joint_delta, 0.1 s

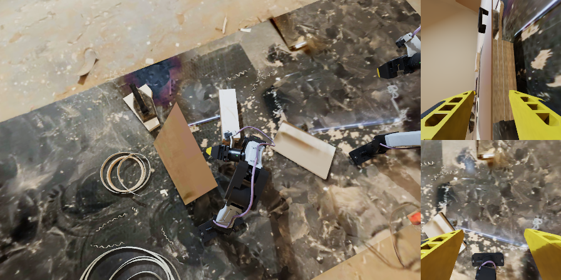R joints -13 77 97 -84 -6 -10, 272 -444 308, 44 0 -90, -2 -100 -1, 94. L joints -47 115 66 -73 -73 -47, 299 307 117, 59 76 -26, 3 -34 -94, 55. Camera 114 395 1023, 25 -11 -96, -42 -91 0

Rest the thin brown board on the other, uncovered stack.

L527469446607491589496
